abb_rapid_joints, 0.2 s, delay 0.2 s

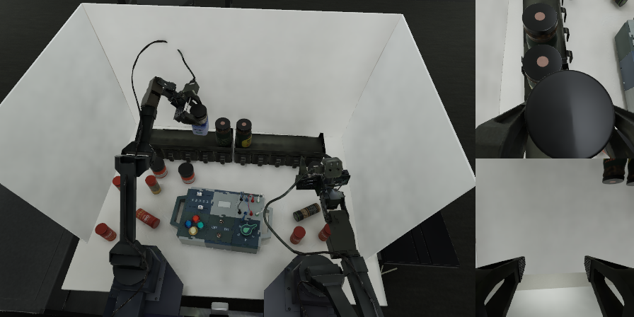R joints 7 -53 60 -2 3 -2, 301 -262 389, 97 14 -18, -15 99 -3, 67. L joints -2 50 -60 -45 100 86, 551 139 277, -8 -69 -72, -99 10 1, 62. Camera -161 -48 1096, 54 3 -84, 5 -100 0
T_ROB_R: MoveAbsJ [7.1,-53.1,59.6,-1.9,2.8,-2.4], vmax, fine, tool0;
T_ROB_R: g_MoveTo 66.6;
T_ROB_L: MoveAbsJ [-1.5,49.9,-60.5,-44.9,100.2,85.5], vmax, fine, tool0;
T_ROB_L: g_MoveTo 61.9;

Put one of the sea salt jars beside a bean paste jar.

T_ROB_L: MoveAbsJ [-1.4,51.6,-58.5,-46.0,93.7,84.8], vmax, fine, tool0;
T_ROB_L: g_MoveTo 21.1;
